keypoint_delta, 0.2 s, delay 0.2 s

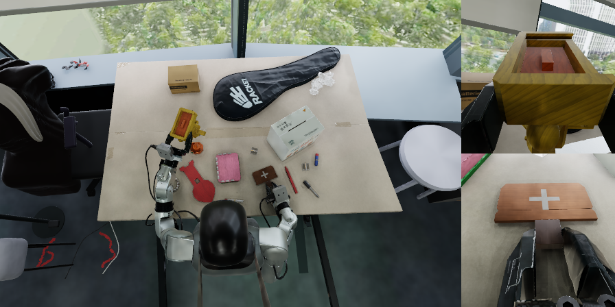R 158 1029 222, -35 40 85, 93 0 38, 22. L -178 839 379, 34 -26 91, 90 -18 -39, 62. Camera 1039, 0 94 33, 100 0 0

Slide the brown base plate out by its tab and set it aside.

R497499496485499494510500505 L500500500463508516537493484
